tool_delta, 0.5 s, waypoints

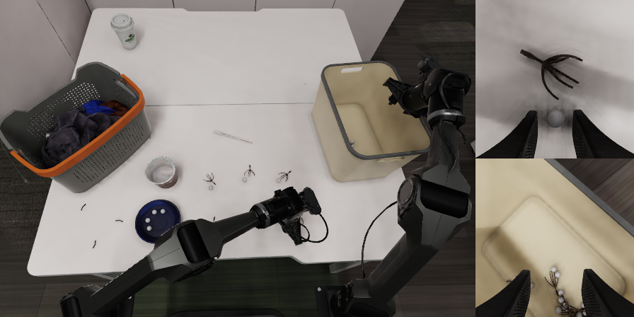R 481 611 513, 16 87 46, 77 18 -61, 39. L 183 850 245, 16 98 9, 30 3 -95, 28. Camera 866, 3 88 48, 100 -3 0

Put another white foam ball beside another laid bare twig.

R500500500500500500501 L342458428501489468501
